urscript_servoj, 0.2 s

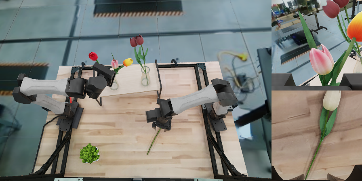R joints -1 108 78 -60 1 110, -103 -117 85, 0 2 -100, -18 -98 -2, 49. L joints 10 77 71 -24 -63 -13, 150 141 315, 90 -38 -22, -43 -87 -24, 30. Camera -302 -28 1035, 43 5 -90, 1 -100 -5
servoj([-0.0213, 1.8767, 1.3645, -1.0450, 0.0094, 1.9265]) # right
rq_move(88) # right
servoj([0.1748, 1.3389, 1.2391, -0.4131, -1.1039, -0.2197]) # left
rq_move(152) # left

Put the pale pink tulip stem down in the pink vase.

servoj([-0.0398, 1.8910, 1.3370, -1.0176, 0.0012, 1.9438]) # right
rq_move(90) # right
servoj([0.0976, 1.3080, 1.2648, -0.5239, -1.1649, -0.2990]) # left
rq_move(153) # left
